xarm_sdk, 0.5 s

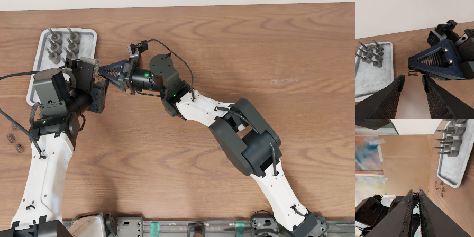R 411 245 180, 21 98 1, 1 1 -100, 15. L 377 257 182, 75 -23 -62, -29 -96 1, 32. Camera 24 24 895, 33 3 -94, -1 -100 -3
right.set_servo_cartesian([410.6, 245.0, 179.9, -89.6, -0.5, -12.0])
right.set_gripper_position(131)
left.set_servo_cartesian([376.8, 257.1, 182.0, 178.8, -51.7, -15.6])
left.set_gripper_position(280)

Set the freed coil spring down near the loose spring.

right.set_servo_cartesian([410.7, 244.8, 180.2, -89.5, -0.5, -12.0])
right.set_gripper_position(79)
left.set_servo_cartesian([386.1, 256.3, 185.7, 179.9, -52.6, -16.1])
left.set_gripper_position(276)
